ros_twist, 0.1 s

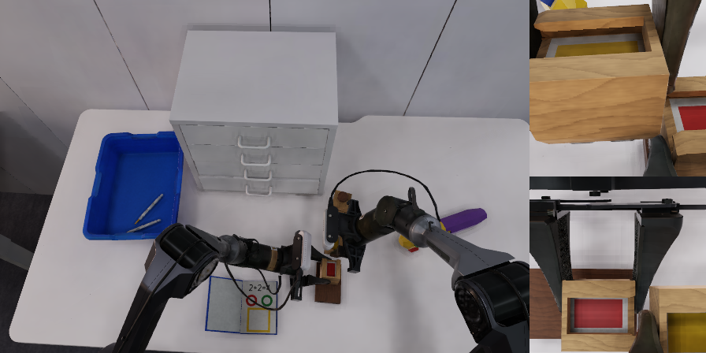R 296 -122 102, 2 41 -91, 100 -7 -1, 46. L 245 -99 51, -7 -91 -40, -100 8 0, 46. Camera 1 7 1014, 46 4 -89, 2 -100 -4

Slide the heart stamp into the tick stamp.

right_twist: {linear: {x: -0.023, y: 0.000, z: 0.002}, angular: {x: 0.00, y: 0.00, z: 0.00}}
right_gripper: {position: 0.000}
left_twist: {linear: {x: 0.000, y: 0.000, z: 0.000}, angular: {x: 0.00, y: 0.00, z: 0.00}}
left_gripper: {position: 0.000}
